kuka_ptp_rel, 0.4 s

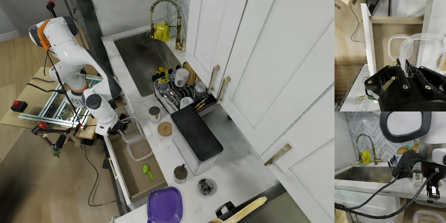R joints -28 4 -15 -119 14 124 4, 442 -353 84, 12 11 -99, 81 57 16, 14. Camera 796 -838 1092, -10 55 -83, 98 18 -1

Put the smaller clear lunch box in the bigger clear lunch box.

PTP_REL {A1 -0.33, A2 1.57, A3 0.03, A4 -1.31, A5 1.11, A6 2.61, A7 -1.51}
GRIP(0.0)
